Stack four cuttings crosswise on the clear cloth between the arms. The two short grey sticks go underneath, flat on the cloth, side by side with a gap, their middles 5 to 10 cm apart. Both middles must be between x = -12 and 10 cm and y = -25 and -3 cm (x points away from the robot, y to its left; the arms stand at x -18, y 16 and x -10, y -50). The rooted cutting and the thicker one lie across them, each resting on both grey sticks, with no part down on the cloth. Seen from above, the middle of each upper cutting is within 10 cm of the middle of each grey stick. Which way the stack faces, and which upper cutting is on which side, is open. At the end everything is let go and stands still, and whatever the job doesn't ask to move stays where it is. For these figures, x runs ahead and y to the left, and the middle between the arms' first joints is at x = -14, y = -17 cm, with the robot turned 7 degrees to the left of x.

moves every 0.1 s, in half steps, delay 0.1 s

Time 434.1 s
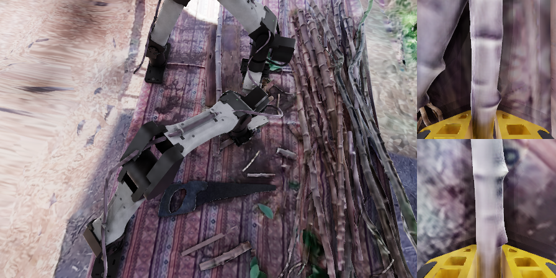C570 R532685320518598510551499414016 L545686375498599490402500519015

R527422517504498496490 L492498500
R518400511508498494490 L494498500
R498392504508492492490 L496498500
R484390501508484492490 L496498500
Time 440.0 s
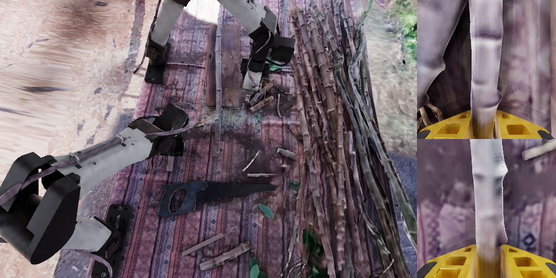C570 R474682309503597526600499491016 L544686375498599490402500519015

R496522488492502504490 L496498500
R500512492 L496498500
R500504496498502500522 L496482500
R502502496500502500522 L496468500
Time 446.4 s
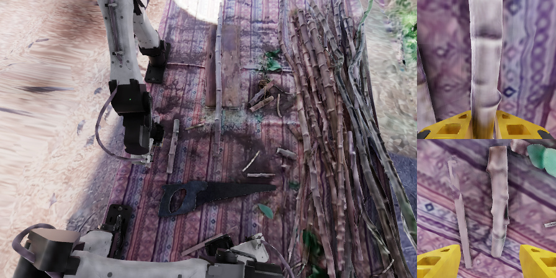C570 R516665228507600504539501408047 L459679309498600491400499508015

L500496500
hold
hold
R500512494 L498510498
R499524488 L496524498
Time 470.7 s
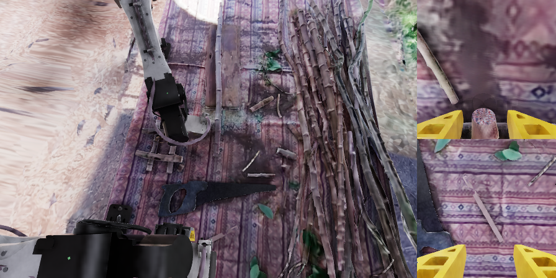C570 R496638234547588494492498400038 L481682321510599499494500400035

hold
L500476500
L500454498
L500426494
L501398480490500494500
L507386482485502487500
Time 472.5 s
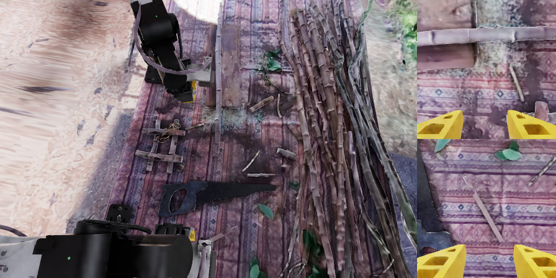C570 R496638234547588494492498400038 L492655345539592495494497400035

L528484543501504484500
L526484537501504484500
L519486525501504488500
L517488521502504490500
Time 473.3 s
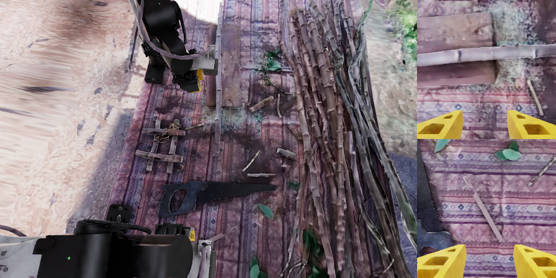C570 R496638234547588494492498400038 L496654353546589495493498400035

L515488521502502492500
L513490515502502492500
L510490510500502494500
L506490506
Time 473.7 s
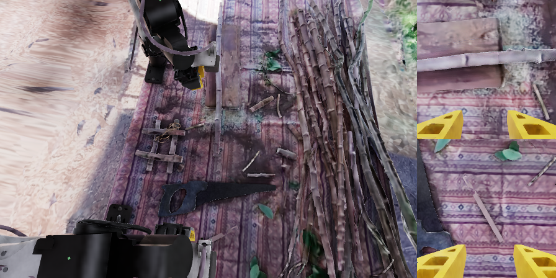C570 R496638234547588494492498400038 L498653355548588495493498400035

L506490506
L506490506
L506490506
L504492504
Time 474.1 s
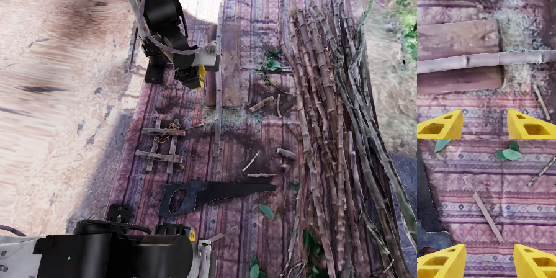C570 R496638234547588494492498400038 L498653356549587495492498400035

L502496502
hold
hold
hold
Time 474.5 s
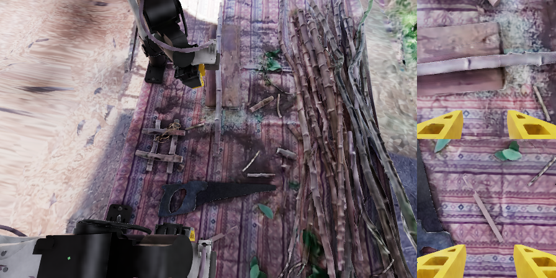C570 R496638234547588494492498400038 L498652356550587495492498400035

hold
hold
hold
hold
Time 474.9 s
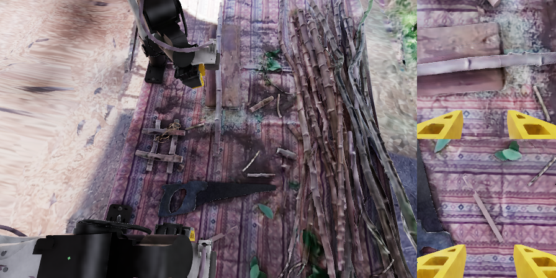C570 R496638234547588494492498400038 L498652356550587495492498400035

hold
hold
hold
hold
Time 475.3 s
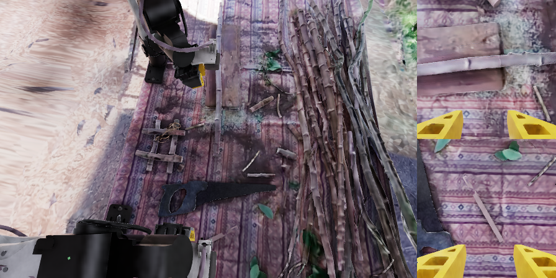C570 R496638234547588494492498400038 L498652356550587495492498400035

hold
hold
hold
hold
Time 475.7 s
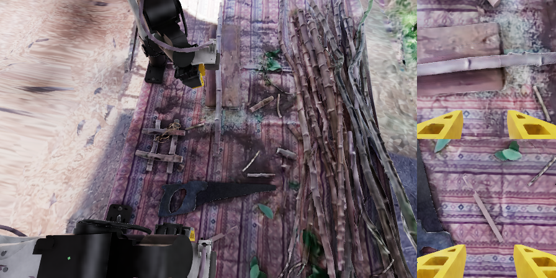C570 R496638234547588494492498400038 L498652356550587495492498400035

done
